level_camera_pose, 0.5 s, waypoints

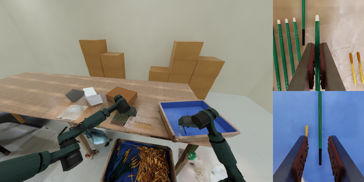R 360 556 409, 5 90 43, 99 1 -13, 21. L -59 561 516, 16 91 39, 94 -2 -35, 4. Base. Camera 611, 0 53 85, 100 0 0
R590639352505590543599501487021 L485640379516591539594498465004 B500500500

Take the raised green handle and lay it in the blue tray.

R551609357472578555594535498049 L504608378542578546591466475000
